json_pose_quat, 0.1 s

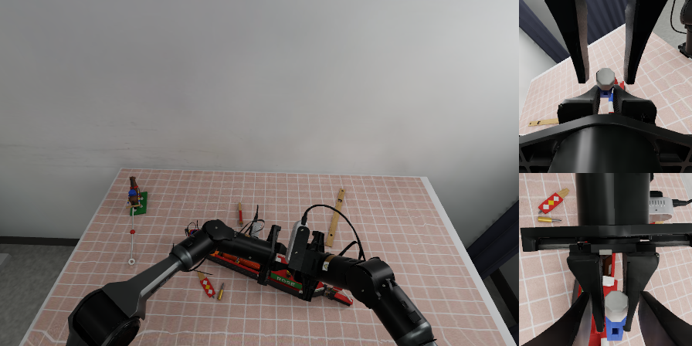R 272 -104 276, 49 49 -72, 87 -25 42, 32. L 291 -113 234, -5 -91 -41, -87 24 -42, 16. Camera -43 -37 890, 70 2 -71, 3 -100 0
{"right": {"position": [0.272, -0.104, 0.276], "rotation": [0.025, -0.698, -0.612, -0.370], "gripper": 0.032}, "left": {"position": [0.291, -0.113, 0.234], "rotation": [0.293, 0.414, -0.732, 0.456], "gripper": 0.016}}

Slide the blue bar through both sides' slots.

{"right": {"rotation": [0.022, -0.697, -0.614, -0.371], "gripper": 0.029}, "left": {"gripper": 0.000}}
